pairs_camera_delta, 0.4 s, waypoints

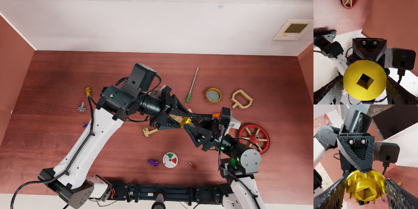R 100 51 582, -85 -52 -9, 27 -56 78, 51. L 80 45 581, 88 37 30, 47 -64 -61, 51. Camera 934, -1 -38 -93

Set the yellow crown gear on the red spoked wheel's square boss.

R: position x=-1 y=+2 z=+0 rotation rx=+0.0 ry=-0.2 rz=-0.6 grip=-40 | L: position x=+0 y=+0 z=+0 rotation rx=+0.1 ry=-0.1 rz=+0.0 grip=+19
